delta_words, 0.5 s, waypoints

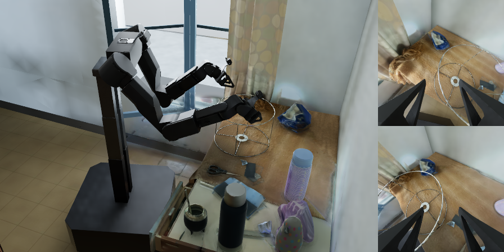R 320 929 1454, 66 62 43, 42 18 -89, 70. L 229 928 1766, 79 61 0, 13 -18 -98, 69. Base. Camera 1210, 0 56 83, 100 0 0

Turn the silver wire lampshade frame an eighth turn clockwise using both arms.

R right 31 down 48 away 16 tipnear 2 tipleft 4 close 12 L right 35 down 44 away 9 tipnear 1 tipleft 5 close 10 B500500500
